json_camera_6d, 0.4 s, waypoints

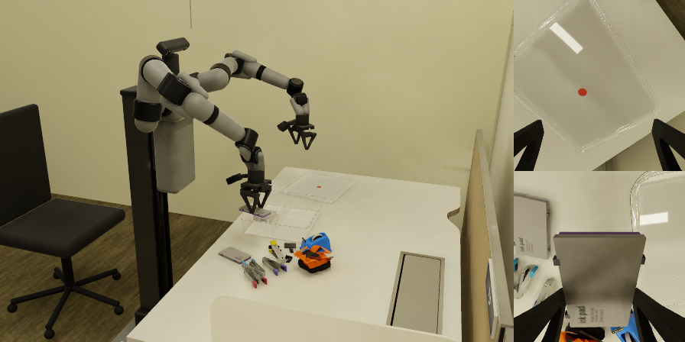R -2 124 1758, 0 98 21, 51 -19 84, 55. L 191 -114 2219, 0 94 34, -42 -31 86, 89. Camera 850, 0 -94 -34
{"right": {"position": [-0.002, 0.124, 1.758], "rotation": [-0.862, -0.107, 0.496, 0.507, -0.186, 0.841], "gripper": 0.055}, "left": {"position": [0.191, -0.114, 2.219], "rotation": [-0.909, 0.146, -0.391, -0.417, -0.308, 0.855], "gripper": 0.089}}

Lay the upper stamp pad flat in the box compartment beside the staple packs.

{"right": {"position": [0.016, 0.105, 1.836], "rotation": [-0.929, -0.077, 0.363, 0.368, -0.305, 0.878], "gripper": 0.044}, "left": {"position": [0.191, -0.114, 2.219], "rotation": [-0.909, 0.146, -0.391, -0.417, -0.308, 0.855], "gripper": 0.089}}
